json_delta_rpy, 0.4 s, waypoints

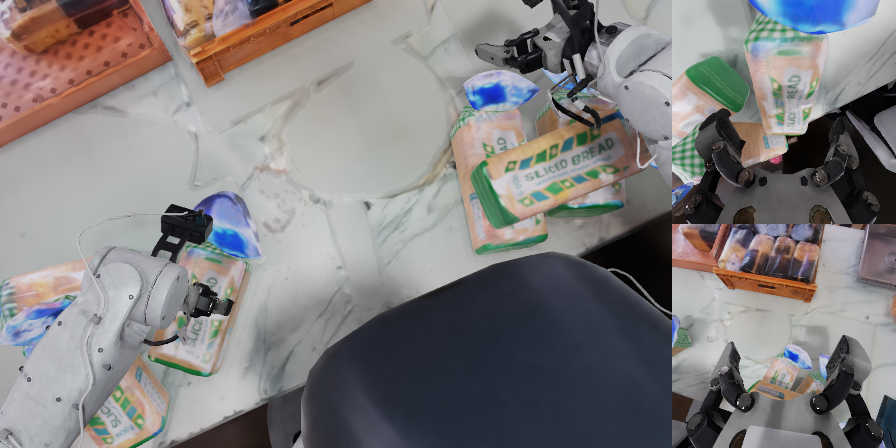R 455 -344 365, 78 21 -59, 27 -96 1, 120. L 324 221 158, 0 -1 -100, -65 -76 0, 120. Camera 193 28 1072, 15 -7 -99, -41 -91 0

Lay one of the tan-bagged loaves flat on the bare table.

{"left": {"position": {"x": -13.4, "y": 4.7, "z": -9.3}, "rotation": {"roll": 0.0, "pitch": 0.1, "yaw": 0.0}}}
